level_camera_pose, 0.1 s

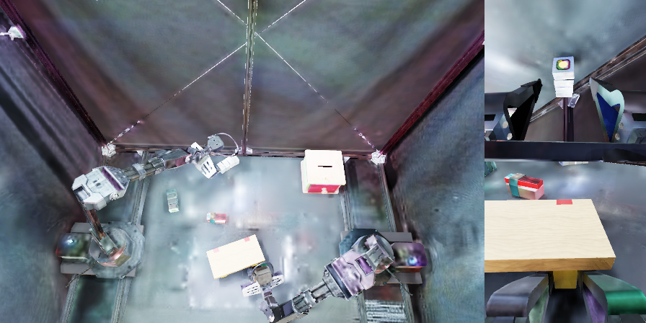R 71 1198 192, -28 46 84, 95 0 31, 22. L -91 1141 564, 42 87 27, -56 1 83, 62. Camera 1221, 2 89 45, 100 -2 0
R518799298472546584595500531022 L477785391542587527444501583062

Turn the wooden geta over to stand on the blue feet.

R517800298471540587595501531000 L477785391542587527444501583063
